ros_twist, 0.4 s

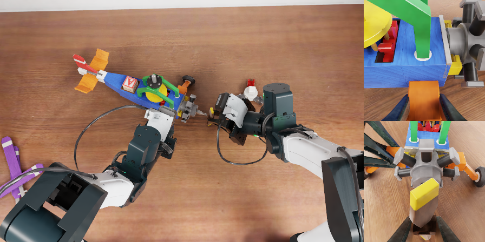R 342 -67 89, 37 79 -49, 92 -39 7, 21. L 341 57 62, 79 -35 -51, -41 -91 -1, 26. Camera 24 20 904, 36 0 -93, -3 -100 -1

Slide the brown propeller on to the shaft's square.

right_twist: {linear: {x: 0.002, y: 0.008, z: 0.000}, angular: {x: 0.00, y: 0.00, z: 0.00}}
right_gripper: {position: 0.000}
left_twist: {linear: {x: 0.000, y: 0.000, z: 0.000}, angular: {x: 0.00, y: 0.00, z: 0.00}}
left_gripper: {position: 0.000}
